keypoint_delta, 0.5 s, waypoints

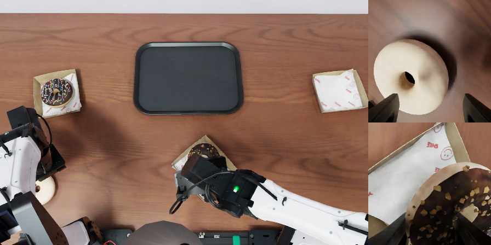R 64 813 180, -17 88 44, -16 -46 87, 40. L -372 828 171, -28 95 -11, 73 29 62, 54. Camera 890, 1 93 36, 100 -1 0

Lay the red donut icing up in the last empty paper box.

R500500500499498503501503495 L497500499499502497495495491
